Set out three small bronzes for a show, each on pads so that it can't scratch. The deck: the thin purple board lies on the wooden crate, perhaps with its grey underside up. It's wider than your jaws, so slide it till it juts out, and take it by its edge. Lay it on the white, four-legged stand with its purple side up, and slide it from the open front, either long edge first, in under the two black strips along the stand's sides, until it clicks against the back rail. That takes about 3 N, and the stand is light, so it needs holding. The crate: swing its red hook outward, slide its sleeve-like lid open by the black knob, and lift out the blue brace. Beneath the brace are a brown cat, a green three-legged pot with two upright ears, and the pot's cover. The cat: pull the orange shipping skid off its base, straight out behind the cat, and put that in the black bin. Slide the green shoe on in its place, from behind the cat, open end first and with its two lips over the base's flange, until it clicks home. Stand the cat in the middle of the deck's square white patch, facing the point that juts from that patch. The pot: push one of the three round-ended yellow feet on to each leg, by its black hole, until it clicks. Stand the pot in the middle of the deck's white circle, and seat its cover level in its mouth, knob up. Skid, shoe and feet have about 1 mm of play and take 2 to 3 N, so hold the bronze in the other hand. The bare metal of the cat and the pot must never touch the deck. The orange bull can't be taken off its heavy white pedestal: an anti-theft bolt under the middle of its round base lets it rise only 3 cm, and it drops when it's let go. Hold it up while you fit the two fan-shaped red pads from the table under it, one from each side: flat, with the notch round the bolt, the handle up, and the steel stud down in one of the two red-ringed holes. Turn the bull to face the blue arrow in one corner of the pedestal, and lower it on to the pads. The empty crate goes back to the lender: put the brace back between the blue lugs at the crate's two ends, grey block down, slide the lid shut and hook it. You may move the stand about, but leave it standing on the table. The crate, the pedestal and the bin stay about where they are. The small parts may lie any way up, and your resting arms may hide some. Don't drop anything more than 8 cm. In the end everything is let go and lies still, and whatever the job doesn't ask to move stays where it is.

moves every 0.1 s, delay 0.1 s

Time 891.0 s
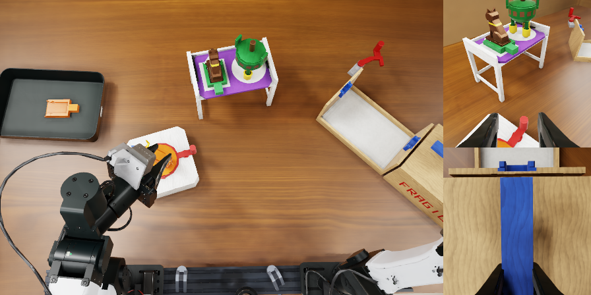C573 R625690296471591529571500571020 L472675300557530577580500441031

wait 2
R494504502
R487506506499500501490
R477506514
R470508521
R466507526498501503490
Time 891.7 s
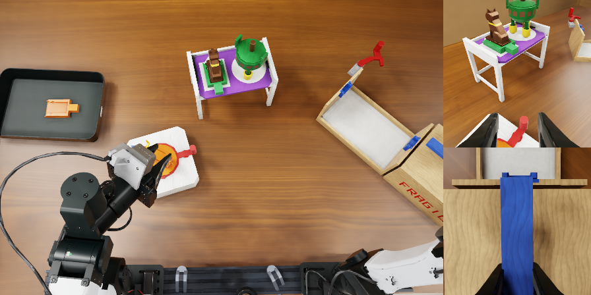C573 R621690299472591529570499572020 L472675300557530577580500441031

R465507527498502503490
R470507523499503503490
R470507522498503503490
R469508524497504502490
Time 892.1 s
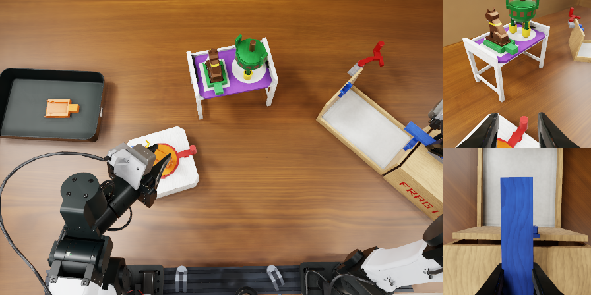C573 R611690308472592528569499573020 L472675300557530577580500441031

R474508519497503501490
R476510521496503502490
R478511525496504502490
R479512528497503501490
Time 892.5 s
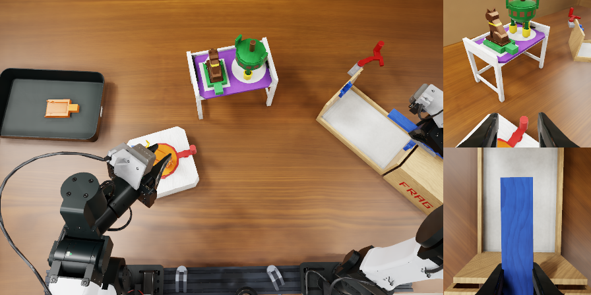C573 R603690316472592527569499573020 L472675300557530577580500441031

R477512530498503502490
R476512530498503502490
R480510524498503502490
R482509522498503502490
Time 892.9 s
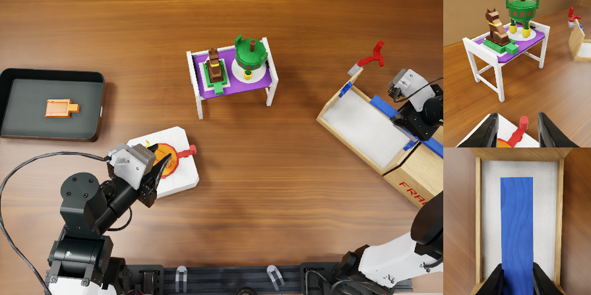C573 R595691325472592527569499573020 L472675300557530577580500441031

R485509520499503502490
R485509521
R489510515
R490511512
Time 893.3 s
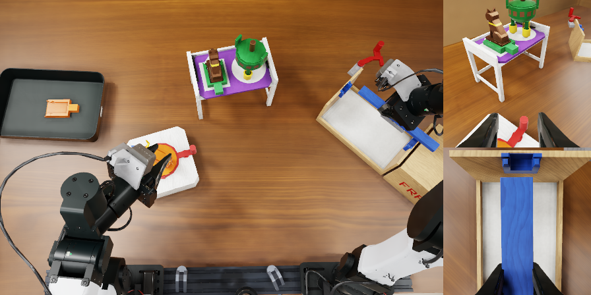C573 R589691330472592528570500572020 L472675300557530577580500441031

R491513510
R490514510
R490515507
R492516505497500502490
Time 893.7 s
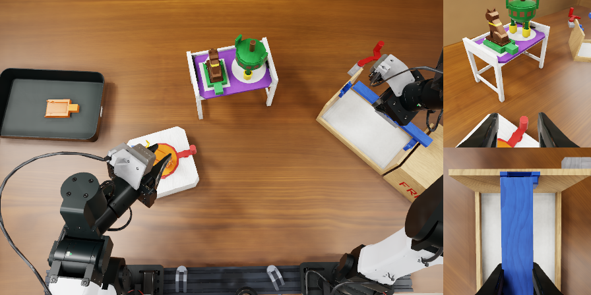C573 R587691332472591529570498571020 L472675300557530577580500441031

R494517505
R496519507498500501490
R496518509
R496517505
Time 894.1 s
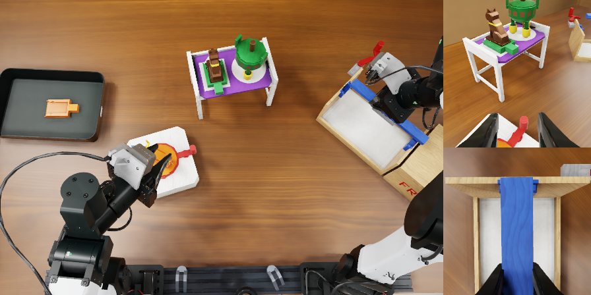C573 R586692334472591530570498571020 L472675300557530577580500441031

R497517502
R497515502
R497515502
R497515502
R498515502
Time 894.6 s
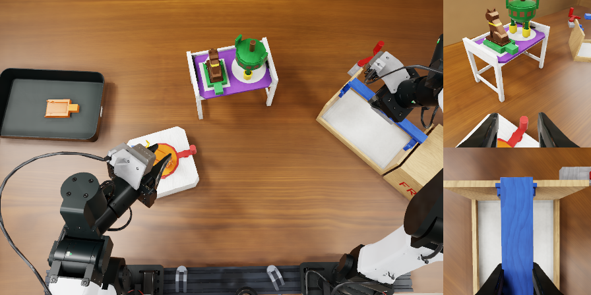C573 R586693335472591530571498571020 L472675300557530577580500441031

R498513500
R498508499
R498505498
R499504498
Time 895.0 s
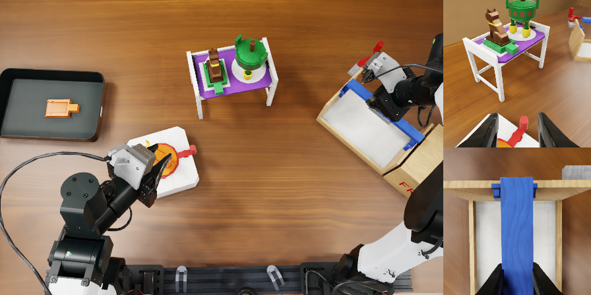C573 R585695336472591529570499571020 L472675300557530577580500441031

R500503498
R500502499
hold
hold
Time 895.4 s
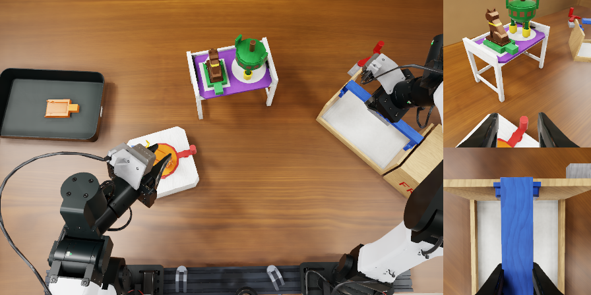C573 R585696335471592528570500571020 L472675300557530577580500441031

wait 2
R500501500
R500503500
R500505500
R499506500
R499507500499500499490
R499507500
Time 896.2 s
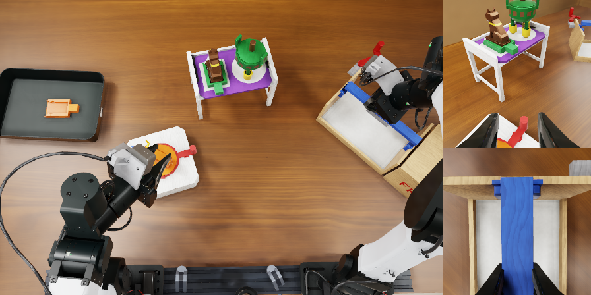C573 R585698335472592528570500571020 L472675300557530577580500441031

R499508500
R499509500
R499507499
R499507499
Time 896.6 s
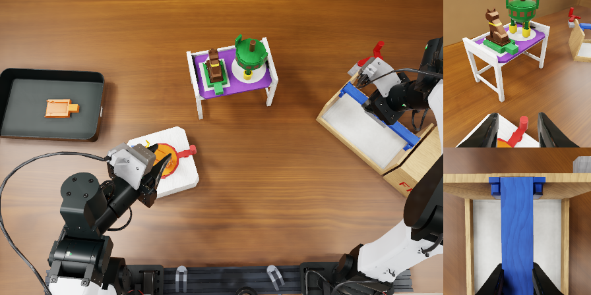C573 R585700335472592528570500571020 L472675300557530577580500441031

R499507499
R500506499
R500503499
R500501500
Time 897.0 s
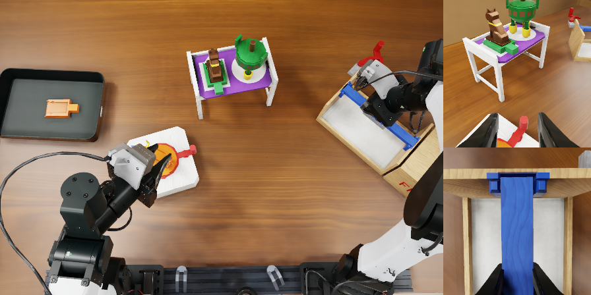C573 R585702335472592528570500571020 L472675300557530577580500441031

hold
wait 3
R500501500499500500514
R500501500499500500514
R500500500500500500510
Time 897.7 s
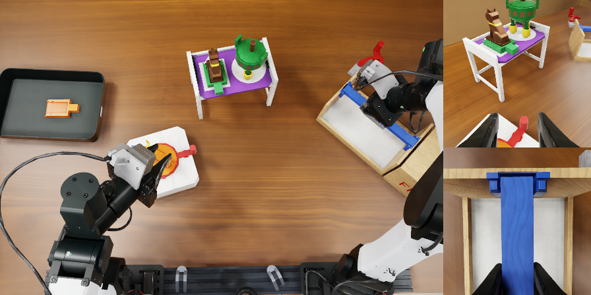C573 R585703335472592527570500571028 L472675300557530577580500441031

R500497501
R500496501
R500496501
R507482502504501498500
R515467504507502497500
R515463502506501498500
R514462501506500498500
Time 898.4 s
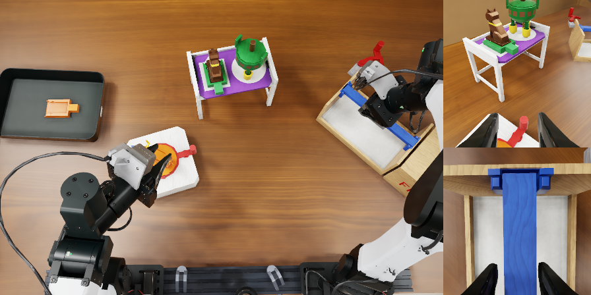C573 R585701335472592526571501571033 L472675300557530577580500441031

R511472498504500499500
R507479496503499499500
R505482496503499500500
R505481496503499500500
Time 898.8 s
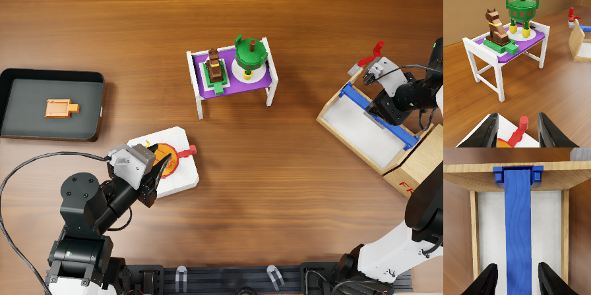C573 R586697333472593525571502570033 L472675300557530577580500441031

R506481499504500499500
R506482502505500499500
R506483504506500499500
R506483503506500499500
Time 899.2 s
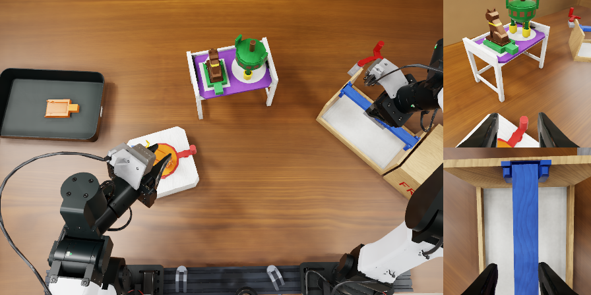C573 R586696332471593523571504571033 L472675300557530577580500441031

R506484503505500499500
R506484503505500499500
R504486503505500499500
R502492502503499500500
R500497501
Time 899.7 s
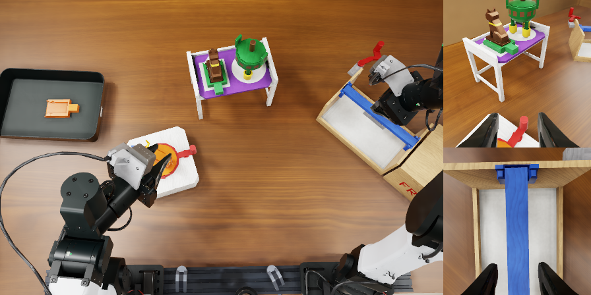C573 R588693332473592527571500570033 L472675300557530577580500441031

hold
hold
hold
hold
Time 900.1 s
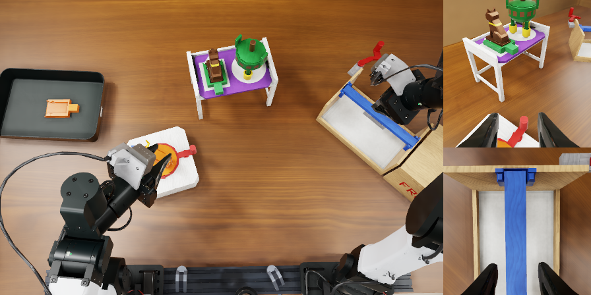C573 R588692333473592528570499571033 L472675300557530577580500441031

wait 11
R504504491497504500500
R508507483495507499500
R515502475494513499500
R519496467494517499500
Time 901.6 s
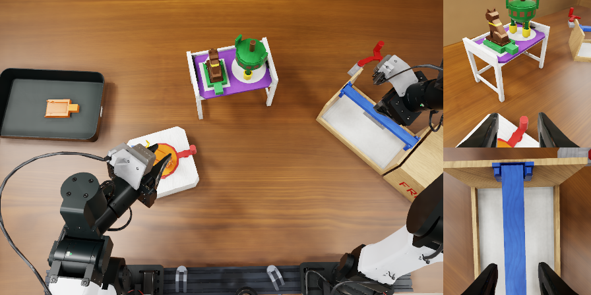C573 R590693331472592527573501569033 L472675300557530577580500441031

R524486464496521497500
R526481463498523497500
R520486470497518497500
R520490468496519498500
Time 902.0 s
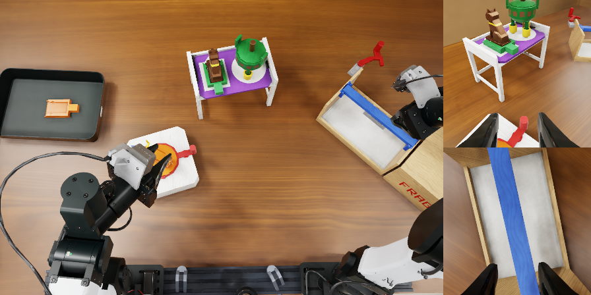C573 R598688322478593530585503553033 L472675300557530577580500441031

R521491466496520498500
R518492470497518498500
R519490469497518497500
R520491466496520498500
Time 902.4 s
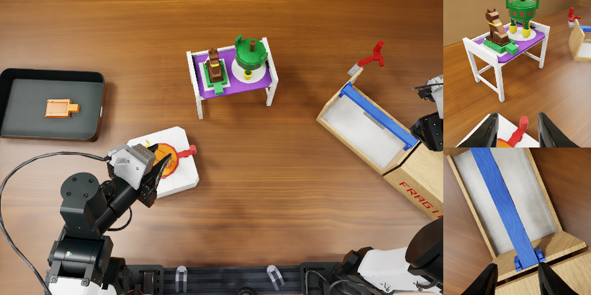C573 R605684314484594532593503536033 L472675300557530577580500441031

R517494469496517498500
R522488470497519497500
R527482469498521496500
R532482465498524495500
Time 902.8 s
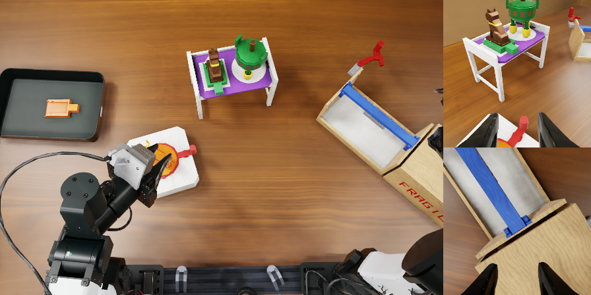C573 R612681306490594531598505518033 L472675300557530577580500441031

R533480465499524494500
R523484473499519495500
R522487473499518496500
R524488470498520496500
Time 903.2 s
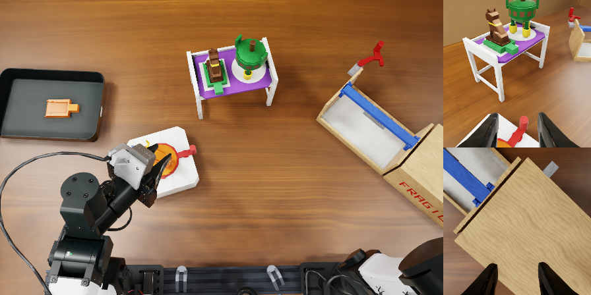C573 R621677296498595531600503496033 L472675300557530577580500441031

R521489474498517496500
R522493473497518497500
R524498471496519499500
R522499474495517499500
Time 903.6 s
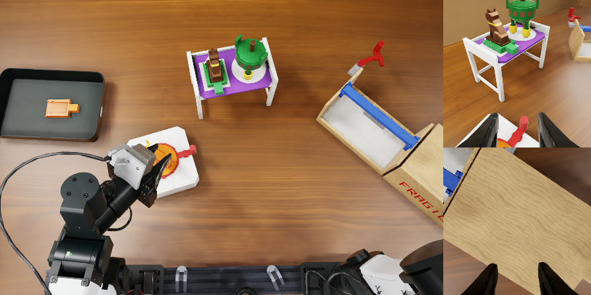C573 R628676288503595530597504477033 L472675300557530577580500441031

R523499473495518499500
R525499469495520499500
R521499473496517498500
R523499473496518497500
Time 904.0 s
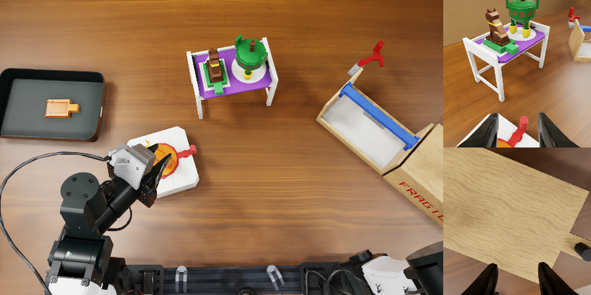C573 R636675279508596526591503459033 L472675300557530577580500441031

R525499471496519497500
R523499474496517498500
R524500474497518498500
R524500476498518498500
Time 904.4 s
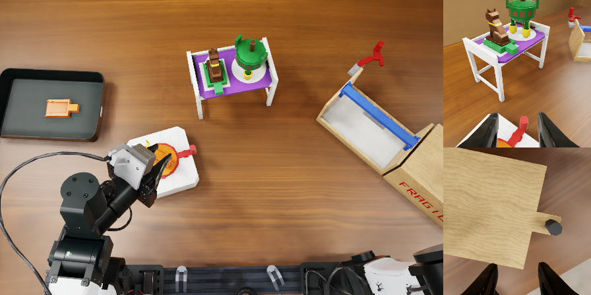C573 R642675271512597522583502444033 L472675300557530577580500441031

R520500480498515498500
R514506484497513499500
R509511486497511500500
R507512488497509501500
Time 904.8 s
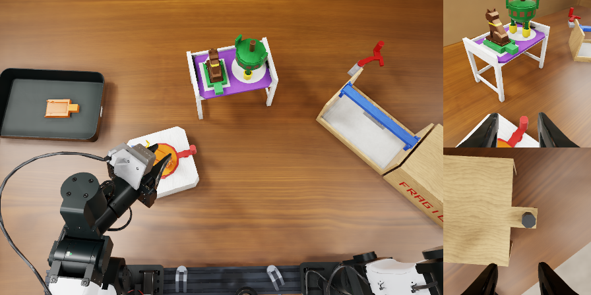C573 R647676266515597521575503433033 L472675300557530577580500441031

R502514494497505501500
R500516500497502501500
R498516501497501501500
R499516501497501500500
